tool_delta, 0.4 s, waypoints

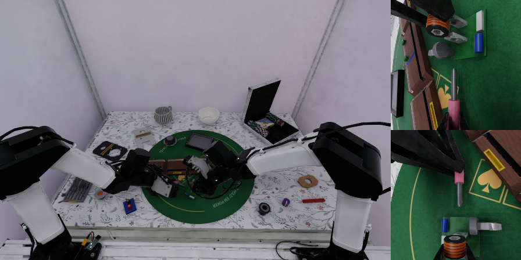R -1 614 386, -64 76 9, 42 25 87, 19. L -95 630 426, 73 61 32, -31 71 -63, 10. Camera 655, 0 65 76, 100 0 0

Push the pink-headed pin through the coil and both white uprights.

R482507504500495502493 L500500500500500500490
